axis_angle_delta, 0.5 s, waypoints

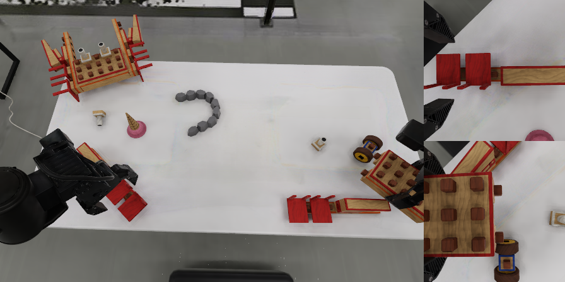R 365 -393 94, 2 2 -100, 74 -68 0, 95. L 330 330 91, 1 -1 -100, 73 -68 1, 85. Camera 213 86 740, 39 1 -92, 2 -100 0

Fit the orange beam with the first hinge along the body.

right position: 0.2 0.0 -0.6; rotation: -0.60 -0.80 0.05 0.1; gripper: 5.4
left position: 0.0 0.2 -1.0; rotation: 0.39 0.56 0.73 1.1; gripper: 8.5
